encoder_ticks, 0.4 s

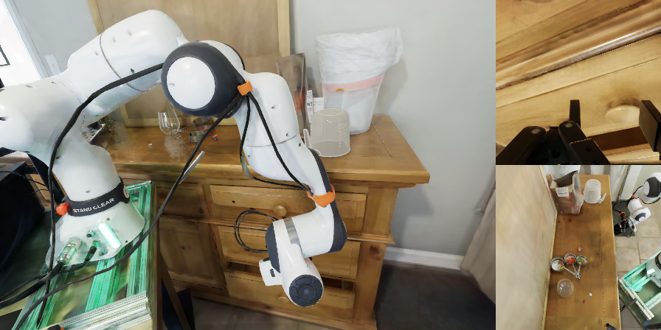R joints -25 69 -2 -103 77 119 42, 460 -34 -288, 24 81 -53, 71 -52 -47, 49. Camera 218 -586 349, 24 86 -46, 94 -32 -11
1760,2838,2025,871,2919,3399,2525,49

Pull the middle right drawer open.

1782,2983,2049,1004,2942,3467,2483,75
